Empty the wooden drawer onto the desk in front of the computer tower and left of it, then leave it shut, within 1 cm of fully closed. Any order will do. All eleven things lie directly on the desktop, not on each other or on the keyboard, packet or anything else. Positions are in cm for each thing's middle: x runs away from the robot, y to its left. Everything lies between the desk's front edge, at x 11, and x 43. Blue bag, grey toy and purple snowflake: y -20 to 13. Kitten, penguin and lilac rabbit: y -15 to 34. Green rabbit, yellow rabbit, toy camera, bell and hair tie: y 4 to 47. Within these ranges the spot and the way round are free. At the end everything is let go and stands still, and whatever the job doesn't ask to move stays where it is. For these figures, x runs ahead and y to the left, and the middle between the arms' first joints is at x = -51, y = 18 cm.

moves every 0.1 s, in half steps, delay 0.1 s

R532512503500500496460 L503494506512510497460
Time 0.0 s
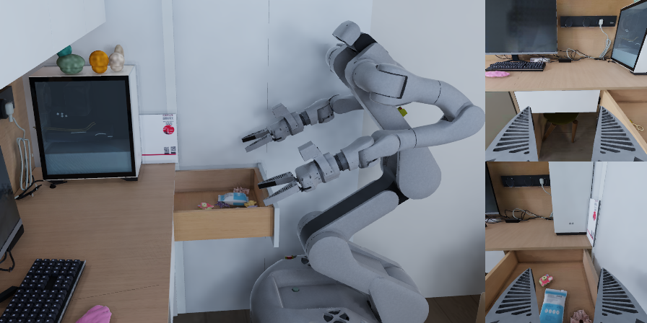C520 R505667748409539492491502600119e666609744 L516665619408539491491502600119e678608633

R564526506501500494460 L509488511527520495460
R588548504501500488460 L508482521533526491466
R598560503504500484460 L505482531533528489491
R594568503504500482460 L500484544533532489500e467548424
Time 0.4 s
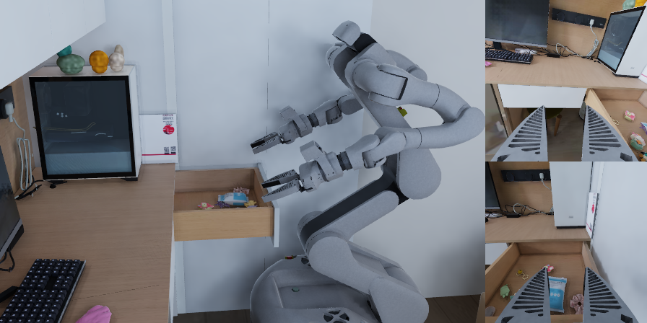C520 R519673749411545492492501600042e669598743 L519663623412544515507481598066e675611627

R590576503504500482460 L495488554531534487500e453554399
R574586499504500484473e505474511 L490498565524536484500
R562592498504500484494e501500512 L485500577519538486500
R537592493503498488500 L478506586513540485500
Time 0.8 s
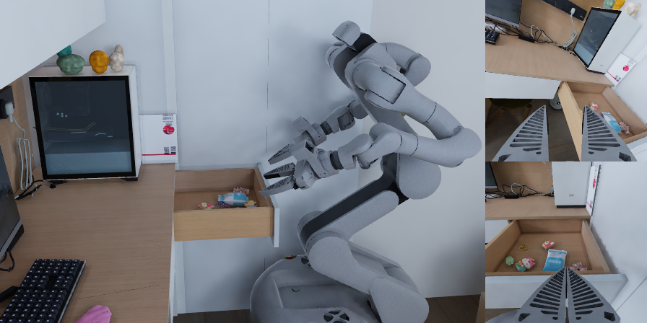C520 R534690749417555493492500600000e671591743 L518662636424547545527459587066e663621609

R513590495501500494500 L475514592509540485500e384532374
R492576495 L468522599501538486500e367518379
R480562496 L466532601495538485500
R478542496 L462536605489536489500
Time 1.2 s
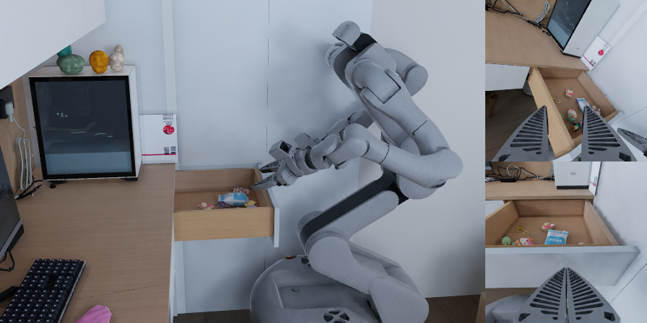C520 R535706748419558493492500600000e669600744 L514667659446552566543450575066e637628588

R482530496 L454538600483534492500e314500426
R490516499 L452542598479532492500e303478437
R496506500 L443548587473526493500
L438544578470522499500
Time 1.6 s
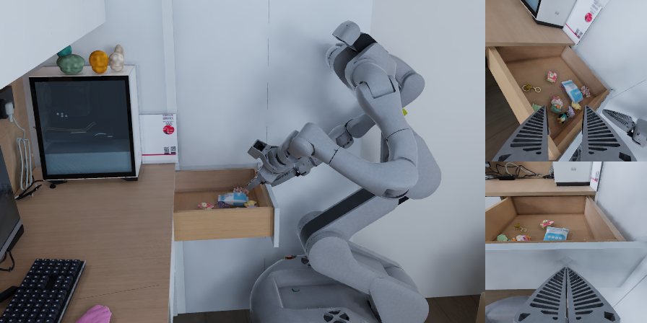C520 R533709748418557493492500600000e667605744 L511678680466563570554453569066e605630578

L437540574470520501500e305482525
L443540571468516501500e319474541
L436538558465510505500
L447536553467506507500
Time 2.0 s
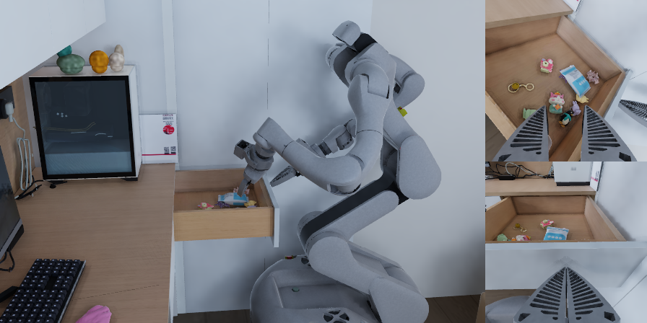C520 R533709748418557493492500600000e667605744 L504694697479582554563469571066e566628586

L463538551467504507500e380472575
L472538540467498507500e380430557
L465530525469494509500
L459518510473490513500
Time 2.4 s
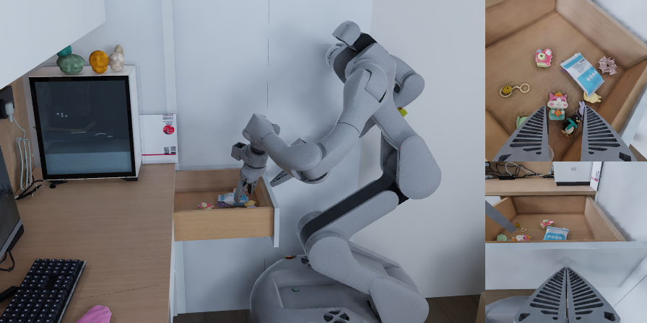C520 R533710748418557493492500600000e667605744 L505708705480592533565487575066e542617600

L451508505474490518500e385330583
L449488503487492515500e432386560
L449468507497496512500
L482486504
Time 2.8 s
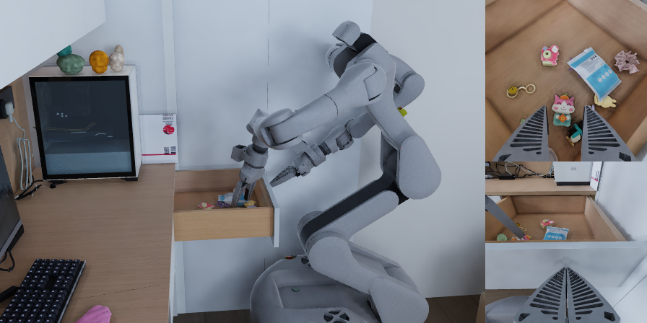C520 R533710748418557493492500600000e667605744 L500710706473594522562500578066e527598609

hold
hold
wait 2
L498526498
L498552498
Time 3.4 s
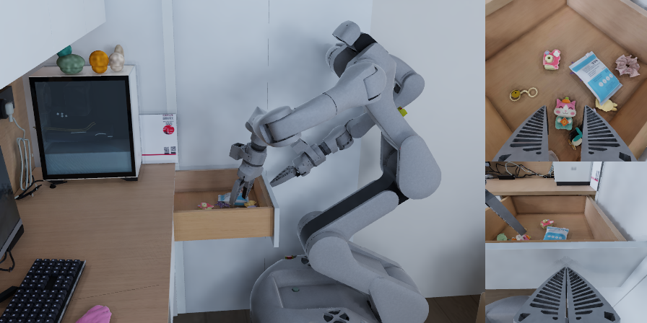C520 R533710748418557493492500600000e667605744 L498710706472594521562501579066e526598610

L502560500
L504554502e496508518
L504540502e492494517
L492518503
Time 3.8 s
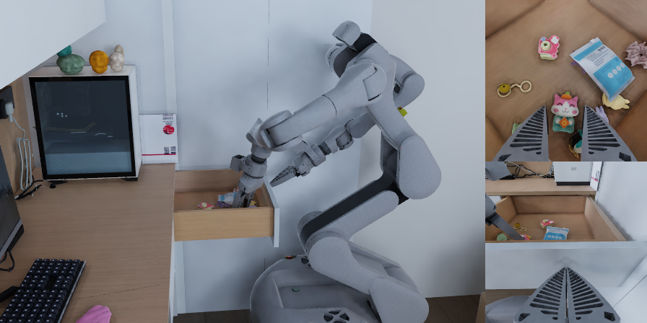C520 R533710748418557493492500600000e667605744 L500722705473594521562500579066e526600612

L492506503502500502460
L498502502502500502460
L500500502500500502460
L502502500500500500460
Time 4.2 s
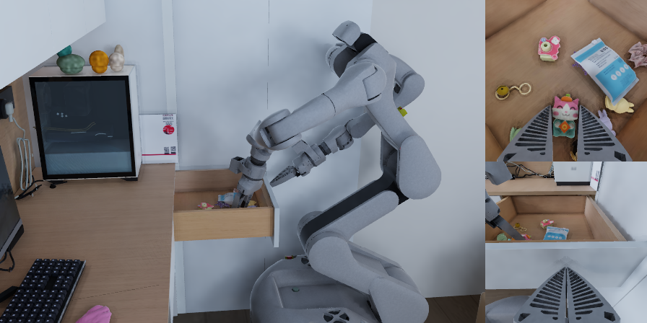C520 R533710748418557493492500600000e667605744 L498722706471593522562501579046e526600613

L502502500500500500460
hold
L500488500
L498472500
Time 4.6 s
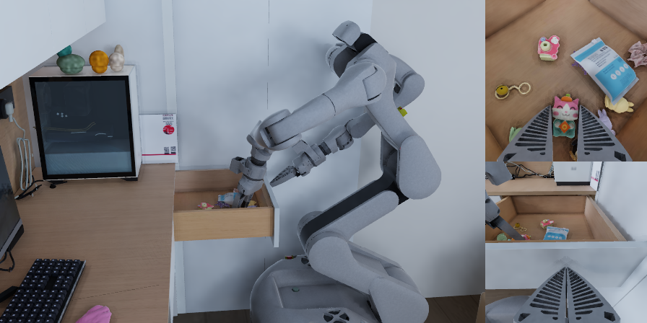C520 R533710748418557493492500600000e667605744 L499722706472593522562501579047e526599613

L498442500e488446495
L496422498e486428495
L486410501
L486412501
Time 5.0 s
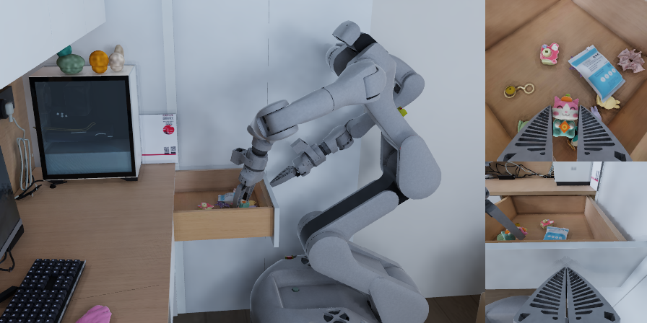C520 R533710748418557493492500600000e667605744 L500709706472594522562500579047e524591612

L492448499
L494482497e498472502
L500498496e498480504
L496492502
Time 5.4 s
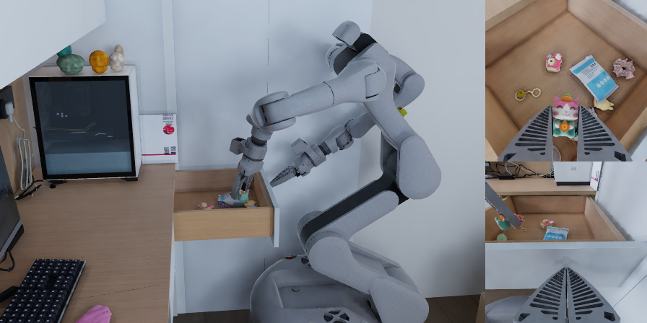C520 R533710748418557493492500600000e667605744 L499703705472593521561501579047e524585611

L498494502
L502498502
hold
hold
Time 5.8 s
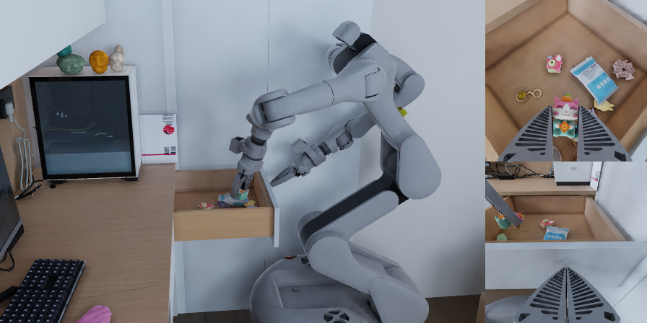C520 R533710748418557493492500600000e667605744 L499702705471593521562501579047e524583611

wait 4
L481478490
L460456480
L420444458
L393442443e510420481
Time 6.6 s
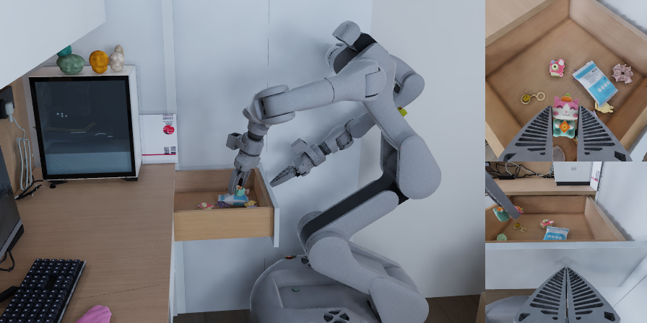C520 R533710748418557493492500600000e667605744 L492696703472593522562500578047e524577610

L378446434500500502490e511428487
L370448433
L370458427498502502490
L372466427
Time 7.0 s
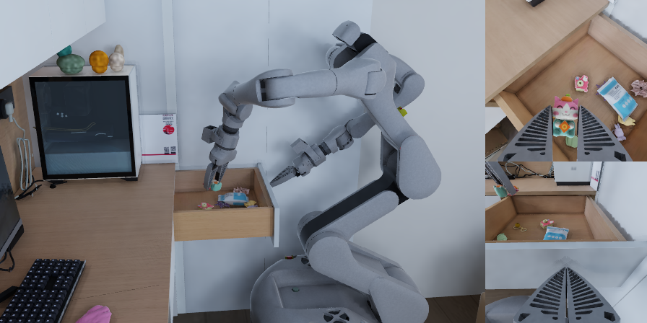C520 R533710748418557493492500600000e667605744 L471688693473593523563499578046e526567608

L374476430e492500519
L376482432e487508531
L396508434498500498490
L405516443
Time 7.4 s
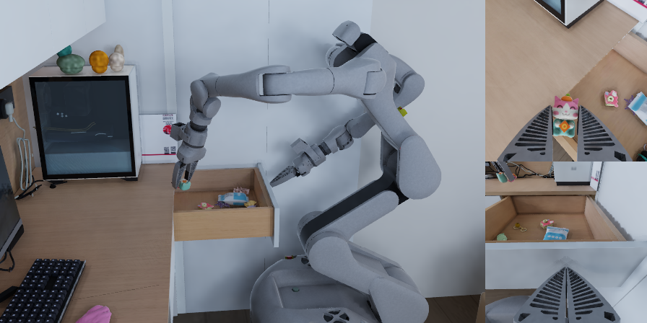C520 R533710748418557493492500600000e667605744 L445682679472593524564500577046e524566612

L428530459
L447538471
L471536487
L486528495
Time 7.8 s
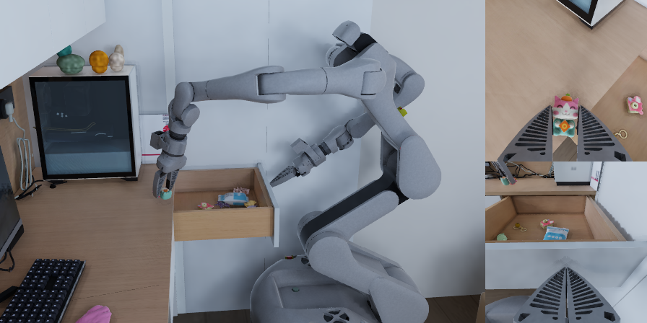C520 R533710748418557493492500600000e667605744 L432687671472593523564500577046e521568622

L498520498498502500518
L500514496498500500518
L500506498500500500517
L498504498500500500505
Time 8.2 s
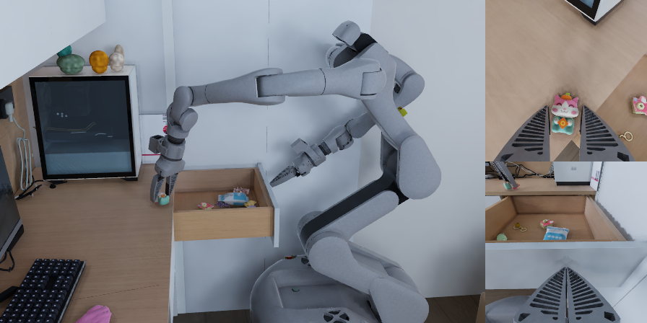C520 R533710748418557493492500600000e667605744 L431691671473593523564500577061e521570625

hold
L498504496
L500504496
L500502496
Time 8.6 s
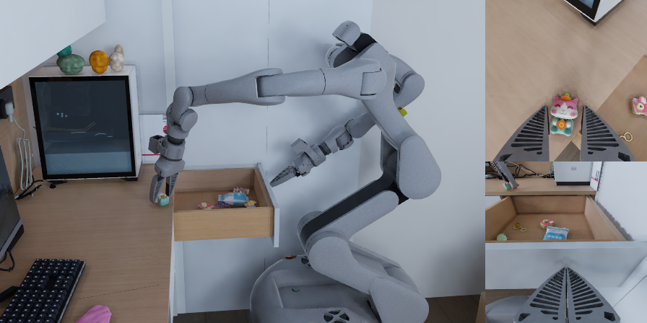C520 R533710748418557493492500600000e667605744 L431691671473593523564500577062e521570625

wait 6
L510472501
L520444500
L547440533498496498500
L568452563496494496500
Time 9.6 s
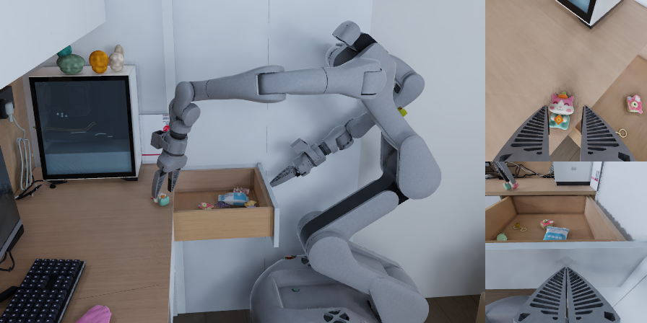C520 R533710748418557493492500600000e667605744 L435683674472593522563501578062e522567622

L582492588497496492500
L577524594495494491500
L576552604495494491500
L572560607495494491500
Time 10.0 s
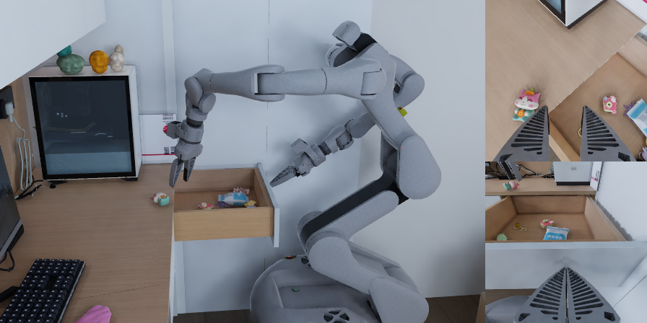C520 R533710748418557493492500600000e667605744 L449685691475595517558501581062e521569626

L568568607497494492500
L564572605497494494500
L557574594497496494500
L552572585499498494500
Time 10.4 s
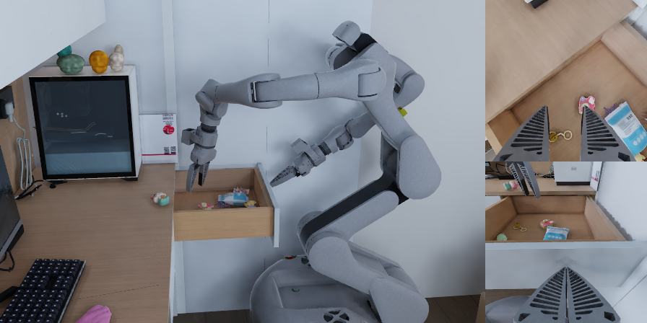C520 R533710748418557493492500600000e667605744 L461699710479597513554501584062e520578639

L538562562e509548551
L528552543e509542533
L518532520
L511510511
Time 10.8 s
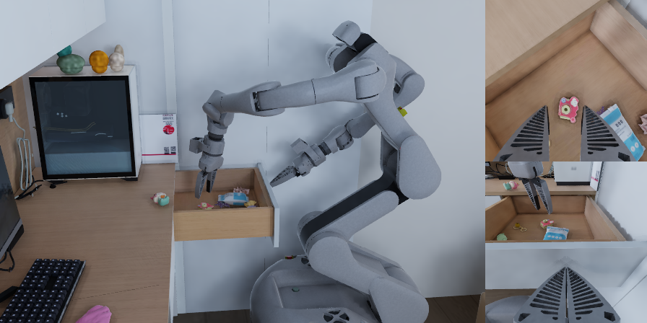C520 R533710748418557493492500600000e667605744 L466709719480597513554500584062e521585649

L502500504
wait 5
L502528502500498500500
L502554502500494502500
L504562500
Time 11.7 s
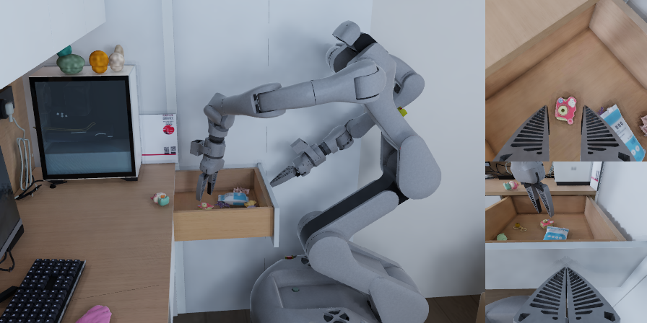C520 R533710748418557493492500600000e667605744 L466713719479597512552501585062e522588651

L504556502
L502540502
L504526502
L502512500500500500460
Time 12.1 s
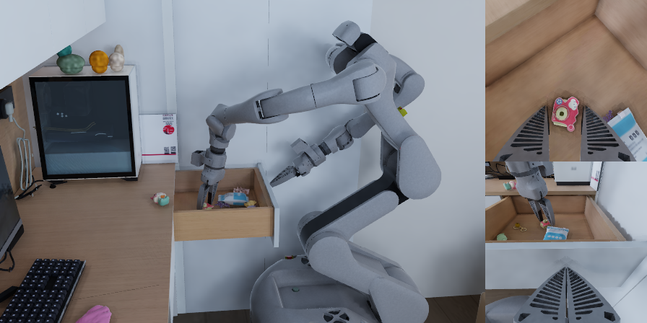C520 R533710748418557493492500600000e667605744 L466722719479597512552501585062e524592654

L500504500500500500460
L498500500500500500460
L500500500500500500468
L500502498500500500468
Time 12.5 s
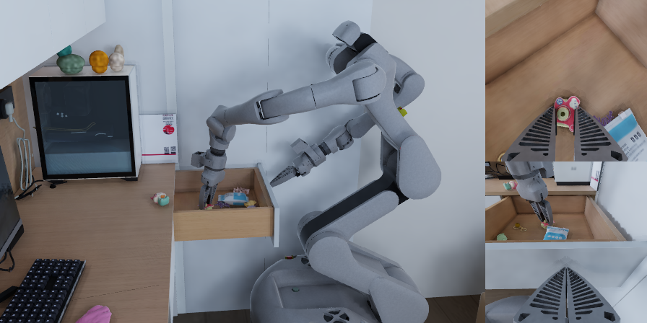C520 R533710748418557493492500600000e667605744 L466722720479597512552500586032e524592654

L500502498500500500468
L498486498
L498472498
L498444500
L500422498
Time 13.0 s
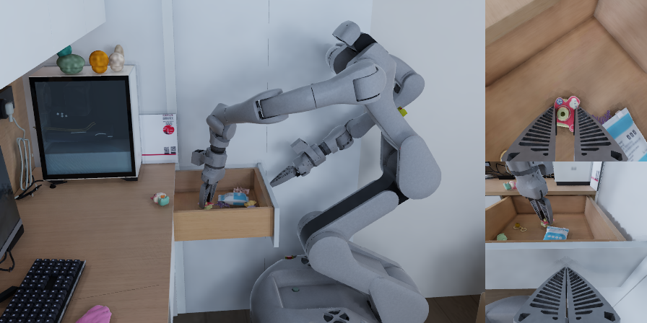C520 R533710748418557493492500600000e667605744 L467717720479597512552500586032e523590651

L498414498e489472465
L496418496e491470469
L501456494
L496484496
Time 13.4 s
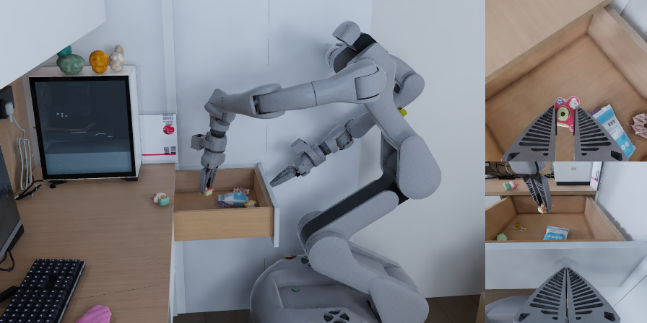C520 R533710748418557493492500600000e667605744 L467704720479597512551500586032e521586646

L500496498
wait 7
L492476477
L482452454
L464442412500494500490
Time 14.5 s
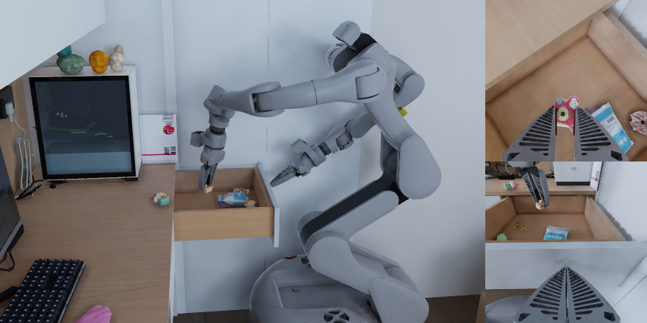C520 R533710748418557493492500600000e667605744 L465698716480597513552500585032e520582641

L455442383498488500490
L449446366498484500490e504446416
L449450366500482500490e509444423
L443450364500480502490
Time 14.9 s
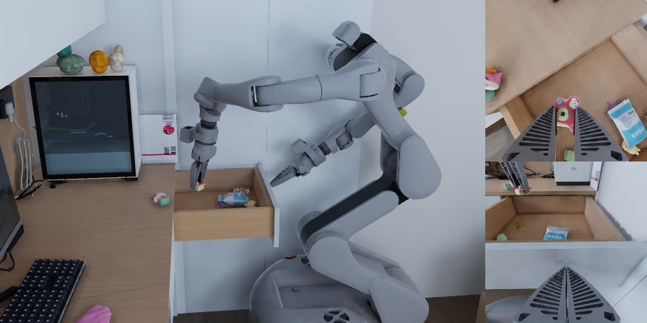C520 R533710748418557493492500600000e667605744 L457688692480597510544500590032e521574626

L445456362500478502490
L451468361500478502490
L451474361500478500490
L449482358500480500490e513476465
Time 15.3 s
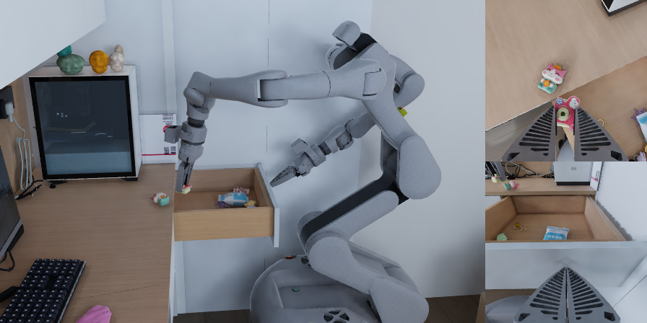C520 R533710748418557493492500600000e667605744 L448681665478597507530500595032e523568614

L447488358500480502490e512480475
L450502369498482502490
L456518377498486502490
L472542411500492500490
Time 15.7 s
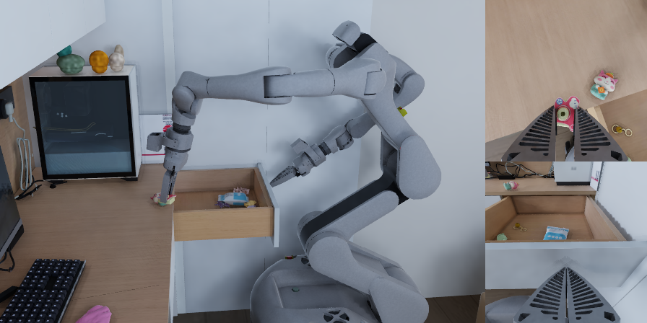C520 R533710748418557493492500600000e667605744 L437681639476597504519500598032e525567610

L486558440
L497550470
L501536490
L498522498500498500528
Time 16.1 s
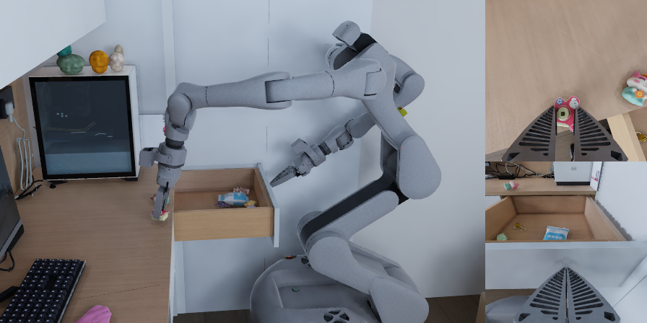C520 R533710748418557493492500600000e667605744 L436689631477597505518500598032e524570611

L498514498498498500528
L498508500498500500525
L500506502500500500505
L500504500
